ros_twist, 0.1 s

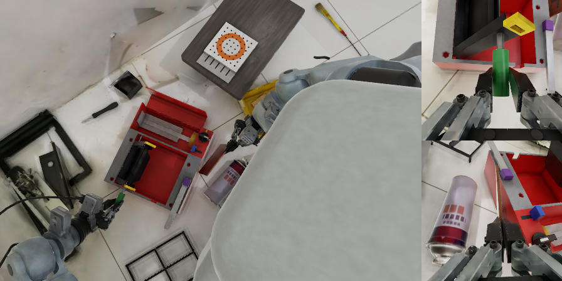R 171 -140 138, 26 76 -60, 95 -10 29, 4. L 358 162 183, -10 -59 -80, -96 -16 23, 19. Camera 113 39 1200, 11 -17 -98, -85 -53 0

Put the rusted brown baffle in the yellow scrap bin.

right_twist: {linear: {x: -0.050, y: -0.143, z: 0.110}, angular: {x: -0.31, y: -0.46, z: -0.25}}
right_gripper: {position: 0.000}
left_twist: {linear: {x: 0.000, y: 0.000, z: 0.000}, angular: {x: 0.00, y: 0.00, z: 0.00}}
left_gripper: {position: 0.000}
